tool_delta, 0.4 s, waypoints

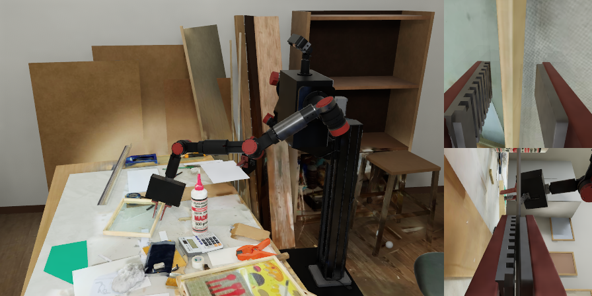R 84 757 1822, -50 0 -87, 0 -100 -1, 2. L -258 811 1428, -30 95 -11, 95 30 -6, 23. Camera 849, 0 34 94, 100 0 0

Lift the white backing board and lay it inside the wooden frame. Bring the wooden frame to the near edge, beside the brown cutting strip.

R500500500500500500498 L502501507500500500499
